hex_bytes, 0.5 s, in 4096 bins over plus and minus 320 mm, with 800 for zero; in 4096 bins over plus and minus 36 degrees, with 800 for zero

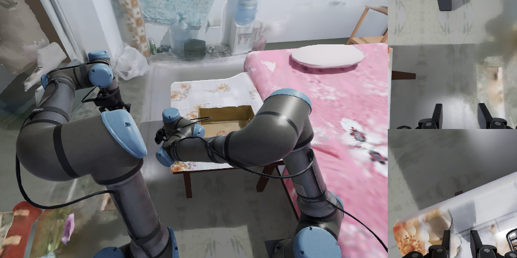R -113 887 612, 0 100 0, 30 0 95, 25. L -370 667 659, 2 97 -26, -100 0 -7, 44. Camera 909, -2 74 68, 100 3 0

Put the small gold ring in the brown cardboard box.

7FE7FD820800800800B488008008008008008007C9
